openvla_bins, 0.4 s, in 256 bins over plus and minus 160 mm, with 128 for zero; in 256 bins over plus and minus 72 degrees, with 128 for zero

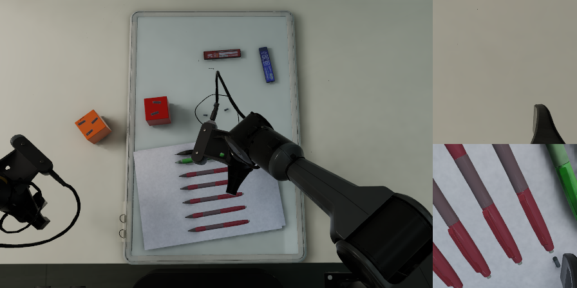R 51 35 814, 0 20 98, 31 -93 19, 2. L -352 101 732, 0 20 98, 75 64 -13, 40. Camera 865, 1 -20 -98

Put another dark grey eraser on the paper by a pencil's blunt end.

138 145 129 128 123 104 0 128 128 128 128 128 128 101
